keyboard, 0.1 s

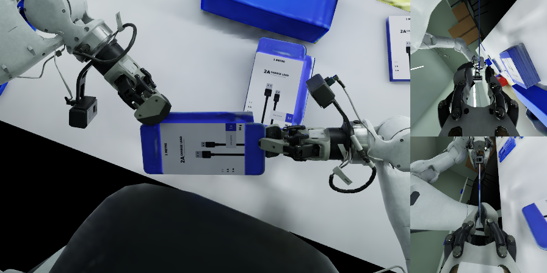R 103 822 113, -100 8 2, 8 86 51, 2. L -78 807 168, 68 33 -66, 8 86 50, 25. Camera 1037, 0 99 15, 100 0 0

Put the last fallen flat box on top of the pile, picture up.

R> f2 k1 e2 x2 L> a4 r4 w8
